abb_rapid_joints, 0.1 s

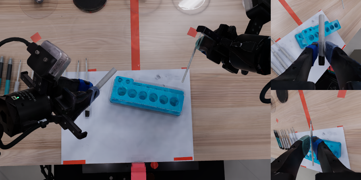R joints 12 29 -13 94 66 -29 -67, 312 -123 143, 35 48 -81, -27 -77 -57, 2. L joints 10 -41 9 115 -64 -16 57, 228 75 184, 30 -70 -65, -62 -66 42, 9. Camera 157 8 698, 13 -1 -99, -3 -100 0
T_ROB_R: MoveAbsJ [11.7,29.2,-12.5,93.8,65.7,-29.1,-66.9], vmax, fine, tool0;
T_ROB_R: g_MoveTo 2.2;
T_ROB_L: MoveAbsJ [9.7,-41.3,9.1,115.3,-64.2,-15.9,57.5], vmax, fine, tool0;
T_ROB_L: g_MoveTo 9.0;

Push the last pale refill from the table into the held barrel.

T_ROB_R: MoveAbsJ [8.2,23.8,-8.5,96.2,69.0,-30.1,-62.2], vmax, fine, tool0;
T_ROB_R: g_MoveTo 0.0;
T_ROB_L: g_MoveTo 0.0;
